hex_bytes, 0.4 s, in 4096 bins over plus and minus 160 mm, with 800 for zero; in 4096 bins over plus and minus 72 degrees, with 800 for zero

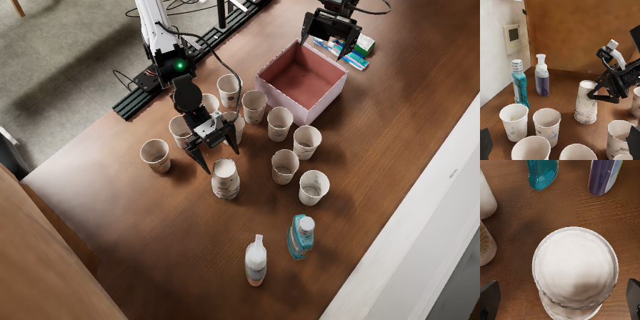R -43 753 387, 48 61 -63, -79 0 -61, 81. L 192 620 616, -45 1 -89, -89 -1 45, 91. Camera 871, 0 89 46, 100 0 0

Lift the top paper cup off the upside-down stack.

7FB7F78917F87FF7FF2798008008008008008000A1
